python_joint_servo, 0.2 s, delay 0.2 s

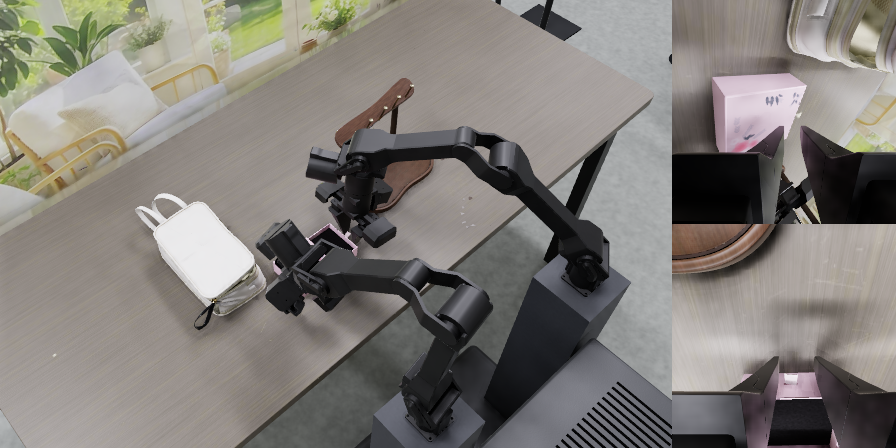R joints 35 137 117 -66 -6 125, 383 66 18, -1 12 -99, -100 0 1, 28. L joints 9 84 44 -10 21 -98, 372 220 79, 65 -26 -72, 76 26 59, 13. Camera -254 668 1192, 46 -40 -79, -66 -75 0
right.servo_j([0.610, 2.392, 2.041, -1.160, -0.103, 2.182])
right.gripper.move(0.028)
left.servo_j([0.165, 1.472, 0.772, -0.176, 0.370, -1.716])
left.gripper.move(0.013)

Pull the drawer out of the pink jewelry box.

right.servo_j([0.632, 2.205, 1.699, -0.905, -0.170, 2.370])
